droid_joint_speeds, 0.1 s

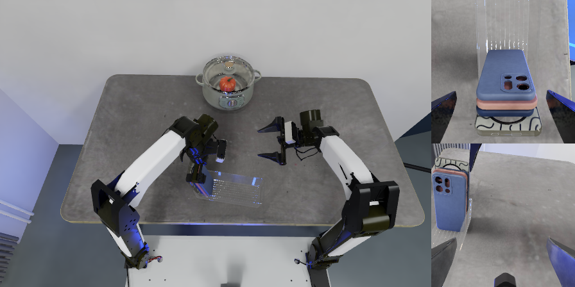R joints 6 94 73 -38 -61 -65, 354 -113 197, 12 90 -42, 99 -8 11, 87. L joints -37 100 97 -81 4 62, 266 89 178, 0 -13 -99, -99 15 -2, 87. Camera -89 50 925, 52 0 -86, 0 -100 1

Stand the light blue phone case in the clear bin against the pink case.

[0.00, 0.00, 0.00, 0.00, 0.00, 0.00, 0.00, 0.02, -0.01, 0.16, -0.11, 0.01, 0.02, 0.00]
